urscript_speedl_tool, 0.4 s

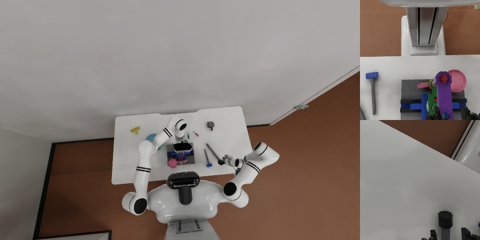R 325 1333 163, -13 97 20, -82 0 -57, 43. L -8 1123 210, 1 97 -25, -100 0 -8, 37. Camera 1396, -1 93 36, 100 1 0

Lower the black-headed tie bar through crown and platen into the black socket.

speedl(in_tool([0.022, -0.001, 0.049, 0.00, 0.00, 0.02]), a=5) # right
rq_move(71) # right
speedl(in_tool([0.000, 0.000, 0.000, 0.00, 0.00, 0.00]), a=5) # left
rq_move(86) # left
